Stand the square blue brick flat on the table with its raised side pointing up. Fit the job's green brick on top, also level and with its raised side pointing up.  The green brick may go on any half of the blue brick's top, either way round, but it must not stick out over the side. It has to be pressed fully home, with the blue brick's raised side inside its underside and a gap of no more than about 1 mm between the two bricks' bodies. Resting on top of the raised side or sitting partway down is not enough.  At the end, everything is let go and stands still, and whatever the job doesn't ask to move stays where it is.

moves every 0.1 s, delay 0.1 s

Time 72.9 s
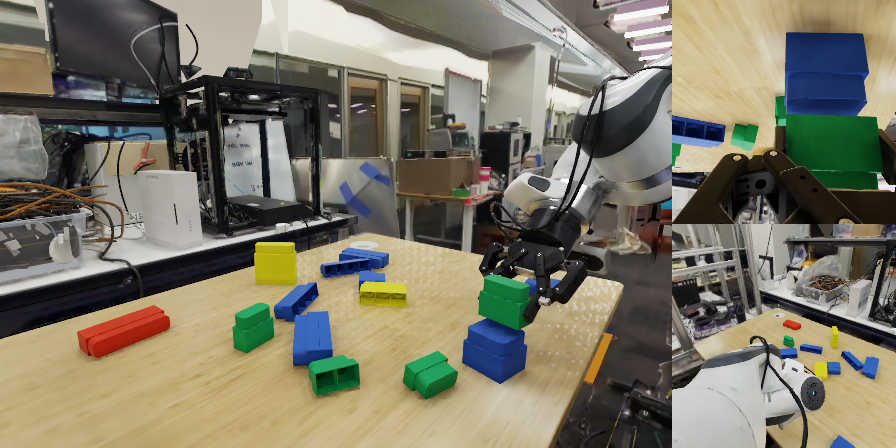C512 R562557372439567458556499417064e678435358

R502502502
R502502502
R502502502
R502503502
R502503501
R502503500
R501502500
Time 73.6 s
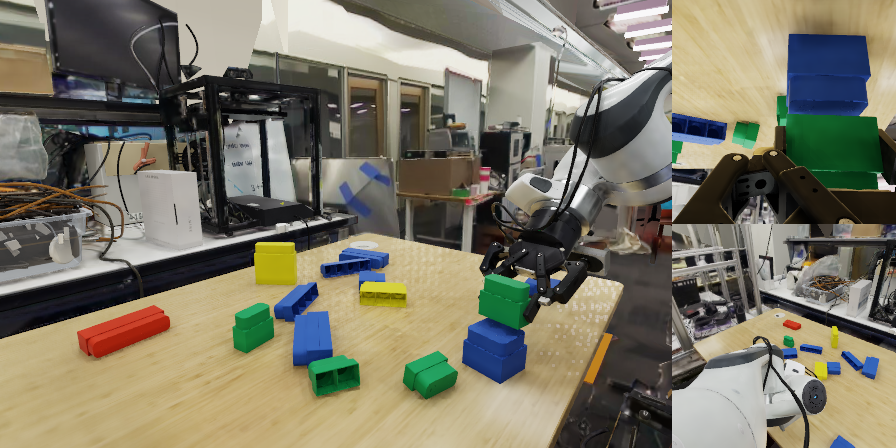C512 R563557373438566458556500417064e678435358

R501502499
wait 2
R500503500
R500505500
R500507500500501500490
R499508501
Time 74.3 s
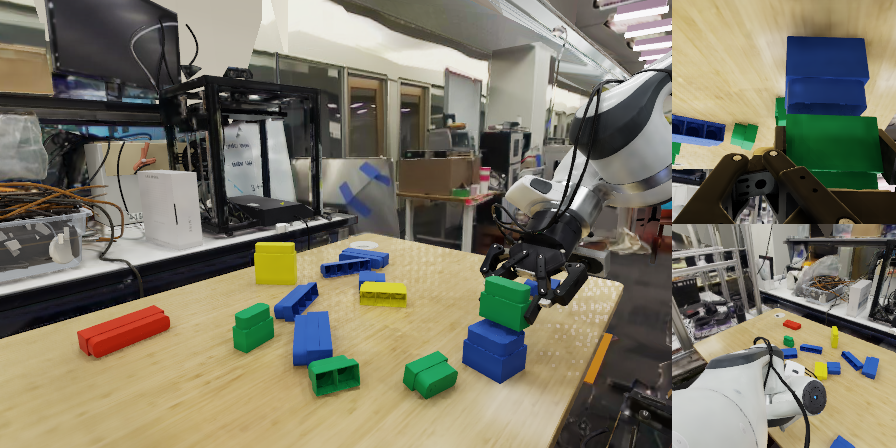C512 R563558372438566458557500418064e677436358

R499508501
R497508502
R496508502
R496509503
R496509503
